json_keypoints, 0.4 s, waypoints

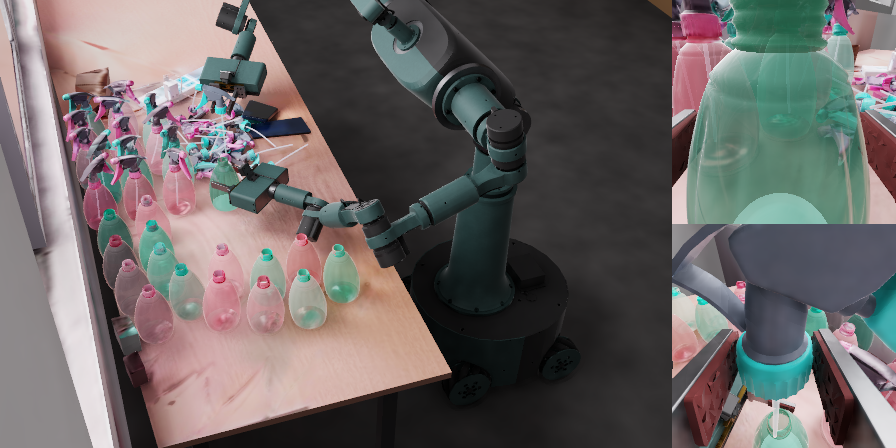R 777 -78 276, 49 82 -29, 86 -52 -1, 31. L 790 -50 92, 68 -73 -6, -74 -68 0, 70. Base. Camera 1081 1703 1402, -24 -73 -64, -95 32 0
{"right": {"points": [717.5, -177.0, 310.6, 754.7, -65.2, 276.3, 798.5, -91.6, 276.0]}, "left": {"points": [708.8, 38.3, 98.7, 757.0, -80.3, 91.7, 823.1, -19.3, 91.6]}, "base": [0.0, 0.0, 0.000]}

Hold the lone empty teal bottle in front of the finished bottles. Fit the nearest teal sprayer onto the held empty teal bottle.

{"right": {"points": [725.7, -180.0, 311.8, 772.7, -74.4, 278.1, 790.2, -84.1, 277.8]}, "left": {"points": [708.9, 38.6, 97.2, 771.9, -66.2, 90.0, 808.3, -32.7, 90.1]}}
